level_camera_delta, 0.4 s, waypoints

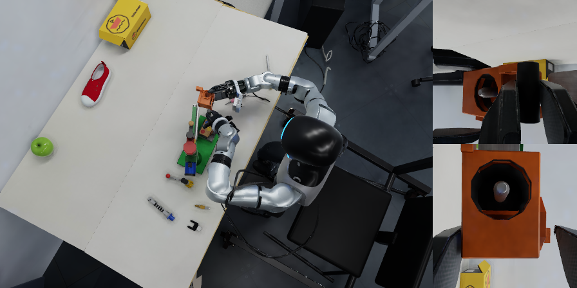R -19 1020 441, -96 1 -27, -1 -100 1, 58. L -24 1027 369, -40 61 68, -84 4 -54, 14. Camera 1159, 0 97 24, 100 0 0

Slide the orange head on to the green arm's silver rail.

R489504497500500499501 L500499499500500500486
